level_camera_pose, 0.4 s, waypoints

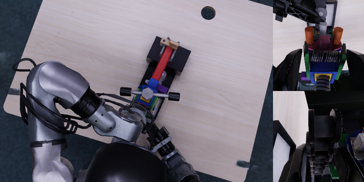R 17 998 97, -58 5 81, 5 -99 9, 32. L 4 878 89, 12 96 27, -90 -1 44, 55. Camera 1082, 0 99 17, 100 0 0
R504749274442505581505401509032 L501719272512596527410499544055

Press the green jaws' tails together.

R504746274442498581500400498000 L501719272512595527410499544051
